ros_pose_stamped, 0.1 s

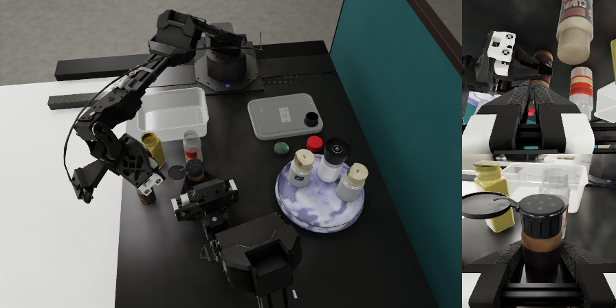R -125 28 53, -24 96 -12, 97 24 0, 35. L -204 -13 126, 45 1 -90, -41 89 -20, 0. Camera -98 -466 815, 7 59 -81, 99 -12 0
right_pose: {position: {x: -0.1249, y: 0.0285, z: 0.0529}, orientation: {x: -0.460, y: -0.591, z: -0.410, w: 0.520}}
right_gripper: {position: 0.0347}
left_pose: {position: {x: -0.2037, y: -0.0128, z: 0.1261}, orientation: {x: -0.228, y: 0.946, z: -0.050, w: 0.223}}
left_gripper: {position: 0.0000}

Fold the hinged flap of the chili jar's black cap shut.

right_gripper: {position: 0.0247}
left_pose: {position: {x: -0.2058, y: -0.0115, z: 0.1132}, orientation: {x: -0.227, y: 0.944, z: -0.068, w: 0.231}}
